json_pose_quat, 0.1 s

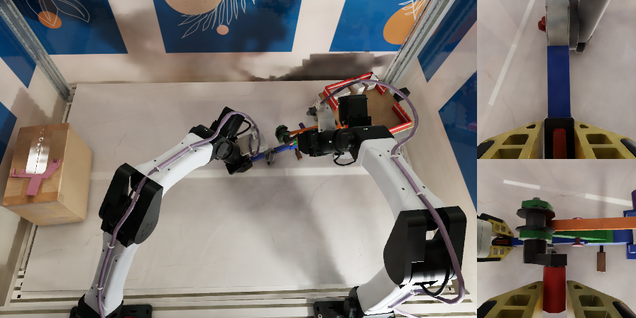R 421 -197 151, 44 49 -76, 33 -87 -37, 14. L 424 -45 42, 19 -47 -86, -93 -36 0, 18. Camera -37 -10 905, 48 -1 -88, -2 -100 0
{"right": {"position": [0.421, -0.197, 0.151], "rotation": [0.231, -0.930, -0.113, -0.263], "gripper": 0.014}, "left": {"position": [0.424, -0.045, 0.042], "rotation": [0.149, 0.796, -0.545, 0.218], "gripper": 0.018}}

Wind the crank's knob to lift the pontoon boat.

{"right": {"position": [0.421, -0.200, 0.141], "rotation": [0.223, -0.932, -0.119, -0.260], "gripper": 0.000}, "left": {"gripper": 0.006}}
